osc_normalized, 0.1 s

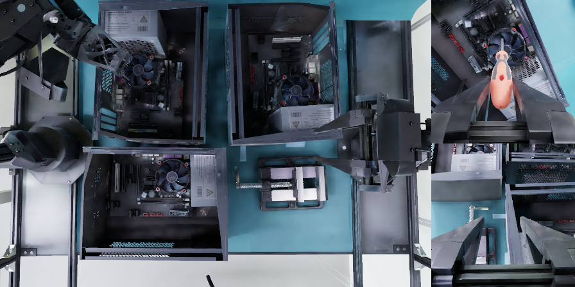R -1 -186 357, 0 71 -70, 100 0 0, 42. L 188 236 267, 1 -2 -100, 51 86 -1, 22. Camera -19 14 830, 5 -2 -100, -1 -100 2

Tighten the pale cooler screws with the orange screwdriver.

[0.000, 0.000, 0.000, 0.000, 0.000, 0.000, -0.20, -0.003, 0.017, 0.000, 0.005, 0.000, 0.069, 1.00]
